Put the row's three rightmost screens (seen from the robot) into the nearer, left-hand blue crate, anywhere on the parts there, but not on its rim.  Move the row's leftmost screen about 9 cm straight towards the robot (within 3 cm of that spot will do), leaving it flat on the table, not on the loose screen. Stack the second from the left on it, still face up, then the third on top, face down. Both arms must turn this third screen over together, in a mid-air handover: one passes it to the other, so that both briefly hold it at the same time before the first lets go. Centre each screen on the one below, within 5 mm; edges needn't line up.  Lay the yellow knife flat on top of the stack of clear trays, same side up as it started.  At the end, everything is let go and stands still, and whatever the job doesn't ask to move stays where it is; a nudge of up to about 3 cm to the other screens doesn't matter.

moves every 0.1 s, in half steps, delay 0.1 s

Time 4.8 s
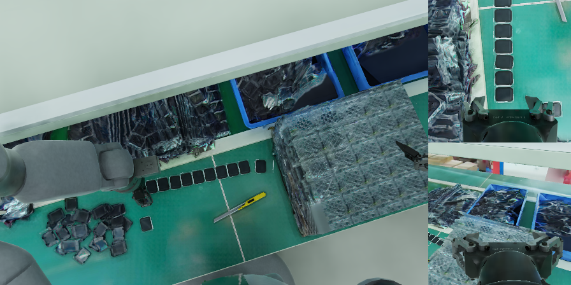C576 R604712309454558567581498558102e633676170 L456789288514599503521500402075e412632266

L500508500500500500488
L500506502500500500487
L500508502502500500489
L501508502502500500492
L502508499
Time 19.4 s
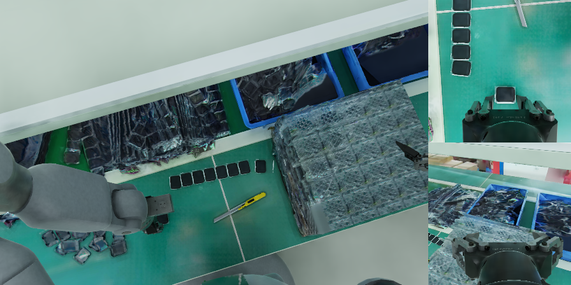C576 R604712309454558567581498558102e633676170 L464791267514599504522500402043e412635267

L502484500500500500506
L503470503500502500506
L513474532500506500506
L521486557500508500500
L518494564502506500500
L514498561502506500500
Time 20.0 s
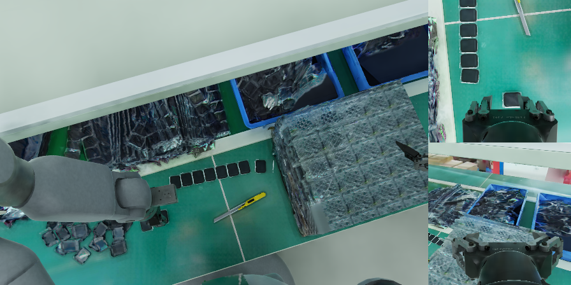C576 R604712309454558567581498558102e633676170 L467787273514599502518500402050e414631267

L516500555500508500500
L516500555502506500500
L512502546502504500500
L508502527
L509500523500504500500
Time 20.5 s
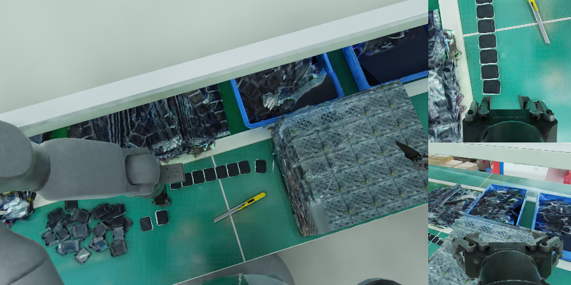C576 R604712309454558567581498558102e633676170 L470787284514599502513500401050e419631270

L509500521e494510501
L509500523e490512500
L504500517500502498500
L505500514
L505500514
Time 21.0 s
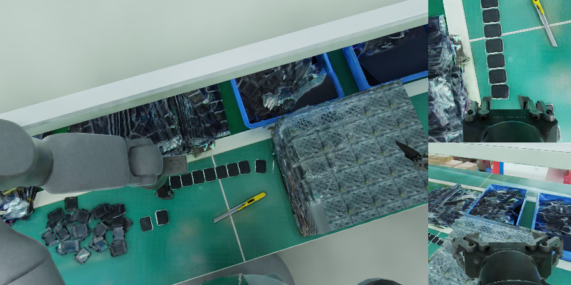C576 R604712309454558567581498558102e633676170 L472787289514599502511500401050e419633271

L505500514
L505500512500502500500
L504500507
Le494506499
Le492506498
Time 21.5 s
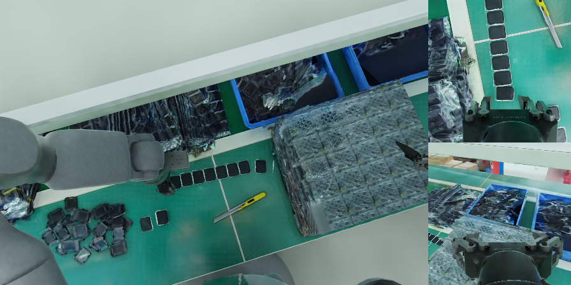C576 R604712309454558567581498558102e633676170 L473787291514599502510500401050e420633271

hold
hold
hold
L500516500
L500528500
L500524500
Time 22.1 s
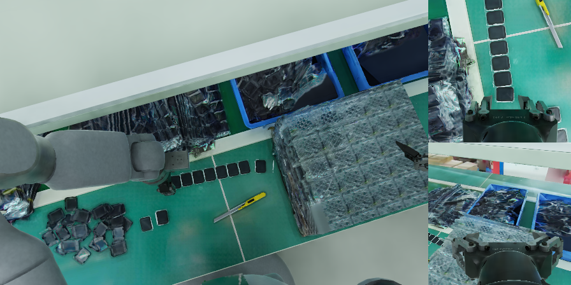C576 R604712309454558567581498558102e633676170 L473789291515599501510500401050e419635272

L500514502
L499510504
L500508500502500500496
L500504502
L500502498500500500475
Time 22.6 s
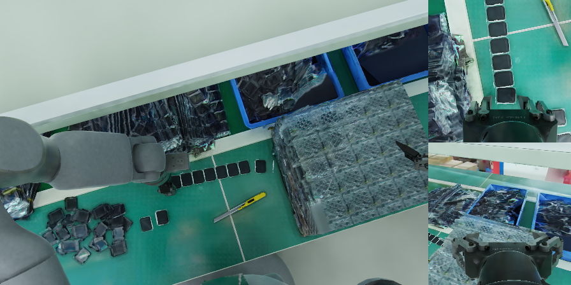C576 R604712309454558567581498558102e633676170 L473792292514599502510501401049e420638273

L501500496498500500476e492506498
L500502500500500500483e492506498
L498502501500498500490
L498502501500500500490
L498502501502500500490
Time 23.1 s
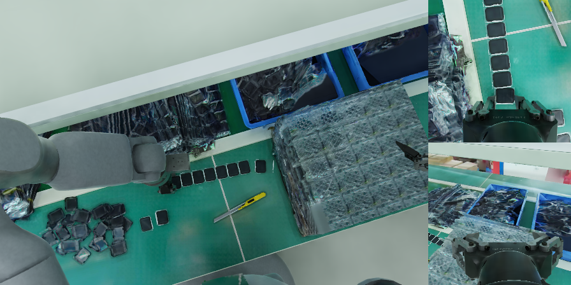C576 R604712309454558567581498558102e633676170 L473792291515599501510500401035e419638272

L498480501
L500460502
L501468502
L502490499
L499500494
L499500496
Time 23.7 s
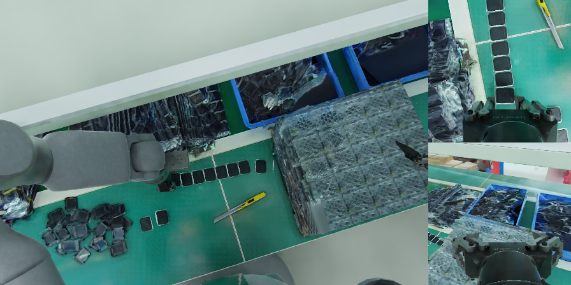C576 R604712309454558567581498558102e633676170 L473787292514599503510501401035e418635271

hold
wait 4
R488502497500496500495 L500492498499500498490
R477502494498492500495 L501482496499498494490
R469504493499488498500e511462507 L500478498500498492490
R469504493499488498500e511454505 L499478494500500492490
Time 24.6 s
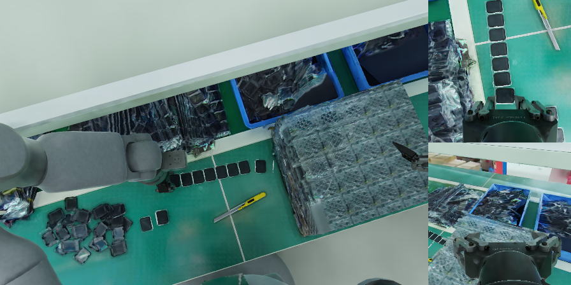C576 R601712308452558565579498561099e633675170 L473785291517599502511500401035e416633269

R475506492499492498500 L501482496
R474502496499492498494 L501482494499500494490
R470502495499490498494e510476511 L501482494500500492490
R469502493499488498495e510474511 L499482496500498492490
R469504493499490498500 L501484494500498492490
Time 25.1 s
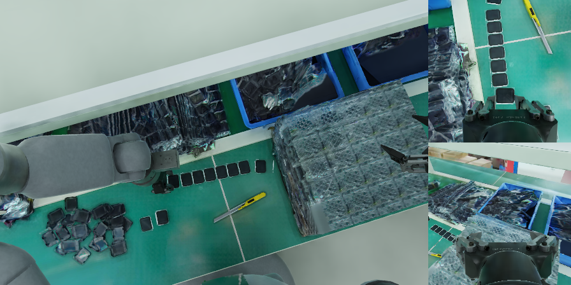C576 R593713307447560560573497568093e636668172 L473780289524597502512499401036e411630265

R469502493500490500500 L501482494500500492490
R469502493500488500500 L499482494499500494490
R469504493499488498500 L501482496501498494490
R471504493499490498500 L501484496502498492490
R471504493498490500494 L501486496500500492490
